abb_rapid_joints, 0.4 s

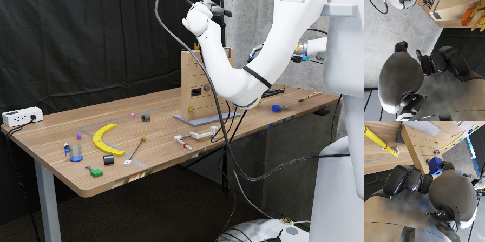R joints -102 -52 15 -134 -1 9 2, 386 -125 242, 18 71 -68, -98 14 -12, 28, tips -79 -145 223, -78 -182 224, -38 -138 130, -17 -140 127, 0 -149 119. L joints 51 31 3 -134 -7 13 -33, 449 0 430, -16 -88 -44, 97 -23 12, 33, tips -57 149 219, -57 192 220, -22 149 125, -2 151 121, 15 158 110. Camera -520 1135 496, 69 -64 -32, -68 -73 0
T_ROB_R: MoveAbsJ [-102.1,-51.8,15.0,-134.4,-1.0,9.1,1.5], vmax, fine, tool0;
T_ROB_R: g_MoveTo 27.6;
T_ROB_R: Set_thumb [-79.3,-145.2,222.9];
T_ROB_R: Set_index [-78.2,-181.9,224.3];
T_ROB_R: Set_middle [-38.4,-137.5,129.8];
T_ROB_R: Set_ring [-16.9,-139.7,127.3];
T_ROB_R: Set_little [0.0,-149.0,118.5];
T_ROB_L: MoveAbsJ [50.7,30.6,3.0,-133.9,-7.1,13.0,-33.3], vmax, fine, tool0;
T_ROB_L: g_MoveTo 33.3;
T_ROB_L: Set_thumb [-56.5,148.8,219.3];
T_ROB_L: Set_index [-56.7,191.6,220.2];
T_ROB_L: Set_middle [-22.2,148.7,125.2];
T_ROB_L: Set_ring [-1.8,150.9,121.5];
T_ROB_L: Set_little [14.9,158.4,110.4];

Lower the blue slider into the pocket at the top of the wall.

T_ROB_R: MoveAbsJ [-96.9,-48.3,11.5,-133.9,5.0,13.4,-0.9], vmax, fine, tool0;
T_ROB_R: g_MoveTo 0.0;
T_ROB_R: Set_index [-78.5,-182.6,224.4];
T_ROB_L: MoveAbsJ [56.3,25.6,3.4,-133.2,-8.4,4.6,-29.8], vmax, fine, tool0;
T_ROB_L: g_MoveTo 36.3;
T_ROB_L: Set_thumb [-56.1,149.7,219.1];
T_ROB_L: Set_index [-56.7,191.5,220.2];
